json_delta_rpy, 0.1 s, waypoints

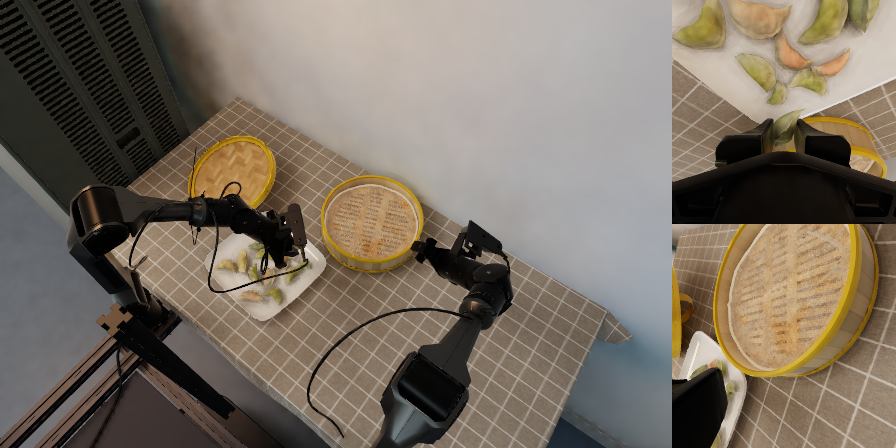R 452 -172 182, 32 65 -69, 28 -76 -59, 75. L 318 114 100, 35 -28 -89, 66 75 3, 19. Camera -40 -284 1061, 42 31 -85, 59 -81 0

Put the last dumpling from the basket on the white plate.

{"right": {"position": {"x": 0.5, "y": 0.0, "z": -0.6}, "rotation": {"roll": 0.3, "pitch": 0.0, "yaw": 0.0}}, "left": {"position": {"x": -48.8, "y": 32.8, "z": 4.8}, "rotation": {"roll": -2.3, "pitch": -4.3, "yaw": -0.5}, "grip": 0.14}}
